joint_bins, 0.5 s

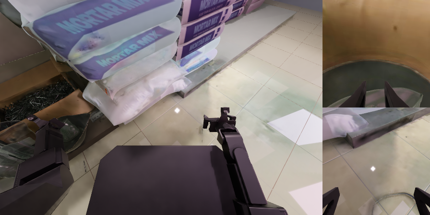R joints 20 8 -3 -109 -1 -1 31, 453 -267 263, 85 -8 -52, -2 -99 13, 99. L joints 8 -28 33 49 23 12 -20, 437 697 171, 43 65 -62, 83 -55 -1, 23. Torso joints 329. Base. Camera 220 23 770, 50 0 -87, 0 -100 0

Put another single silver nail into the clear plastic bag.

128 128 128 128 128 128 128 253 104 131 134 178 130 135 89 62 128 128 128 128
